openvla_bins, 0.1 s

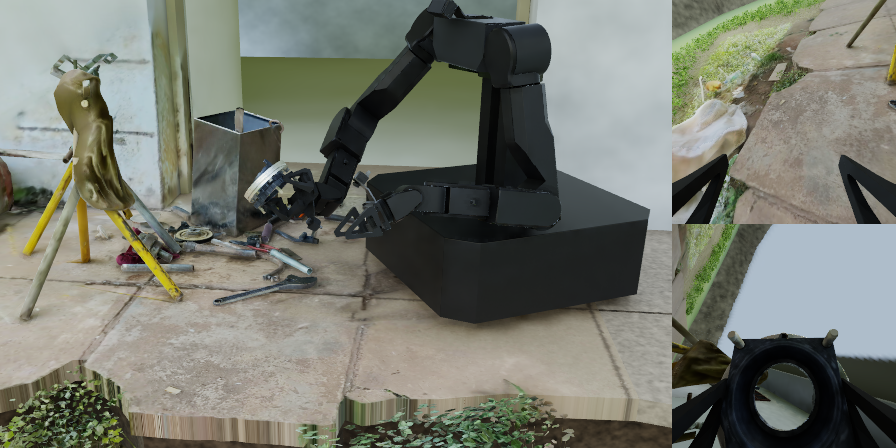R -150 -83 1870, -76 -14 -63, 57 -60 -56, 94. L 19 20 1655, -87 47 -18, -22 -4 98, 99. Camera 878, 0 -94 -34

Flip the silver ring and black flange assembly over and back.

128 130 128 122 134 116 138 128 128 128 128 128 128 253
